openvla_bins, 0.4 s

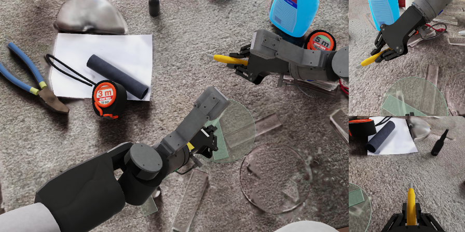R 126 -116 1095, -76 -10 64, 25 -96 14, 15. L 75 28 1058, 51 -25 83, 69 69 -22, 0. Camera 1050, 0 -30 -95

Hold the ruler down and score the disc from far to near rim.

133 128 126 161 129 82 0 129 127 131 128 128 128 0
